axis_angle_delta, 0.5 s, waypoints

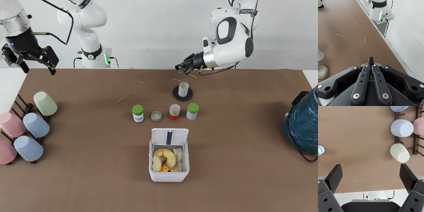R 541 -407 372, 1 0 -100, -9 -100 0, 88. L 300 88 173, -35 -69 -64, -91 42 4, 1. Camera 1058 -30 889, -59 3 -81, 1 100 2

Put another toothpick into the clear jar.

left position: 1.8 2.6 -1.5; rotation: -0.96 0.28 -0.06 14.9; gripper: 0.0
